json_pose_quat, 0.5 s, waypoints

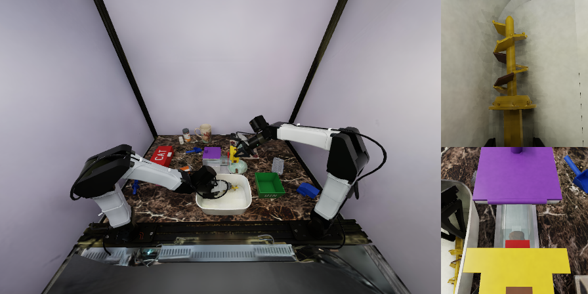R 321 -74 180, 3 76 -65, 100 -4 0, 42. L 195 27 31, 37 -52 -77, -90 -1 -43, 30. Camera -170 14 643, 76 -1 -65, -1 -100 0
{"right": {"position": [0.321, -0.074, 0.180], "rotation": [0.291, -0.656, -0.628, -0.302], "gripper": 0.042}, "left": {"position": [0.195, 0.027, 0.031], "rotation": [0.039, 0.624, -0.703, 0.338], "gripper": 0.030}}

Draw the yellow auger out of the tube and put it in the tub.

{"right": {"position": [0.322, -0.073, 0.175], "rotation": [0.292, -0.657, -0.627, -0.299], "gripper": 0.031}, "left": {"position": [0.193, 0.020, 0.037], "rotation": [0.052, 0.622, -0.701, 0.345]}}
